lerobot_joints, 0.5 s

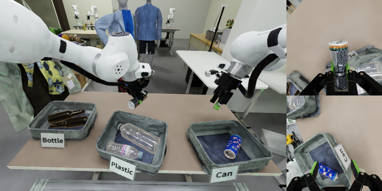R joints 38 -12 -36 -127 12 109 -71, 456 -358 175, -15 33 -93, 91 -31 -26, 88. L joints -22 1 -14 -120 1 137 1, 487 28 172, 22 -17 -96, -60 -80 0, 27. Camera -37 5 575, 82 -1 -58, 1 -100 3
{"right_j1.pos": 38.0, "right_j2.pos": -12.0, "right_j3.pos": -36.5, "right_j4.pos": -127.2, "right_j5.pos": 11.9, "right_j6.pos": 108.6, "right_j7.pos": -71.2, "right_grip.pos": 100, "left_j1.pos": -21.7, "left_j2.pos": 1.3, "left_j3.pos": -13.5, "left_j4.pos": -119.9, "left_j5.pos": 1.2, "left_j6.pos": 137.2, "left_j7.pos": 0.6, "left_grip.pos": 30}

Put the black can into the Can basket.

{"right_j1.pos": 30.2, "right_j2.pos": 5.5, "right_j3.pos": -48.1, "right_j4.pos": -111.2, "right_j5.pos": 23.5, "right_j6.pos": 96.4, "right_j7.pos": -93.2, "right_grip.pos": 100, "left_j1.pos": -31.5, "left_j2.pos": 13.4, "left_j3.pos": -18.7, "left_j4.pos": -104.5, "left_j5.pos": 11.4, "left_j6.pos": 132.3, "left_j7.pos": -15.8, "left_grip.pos": 0}
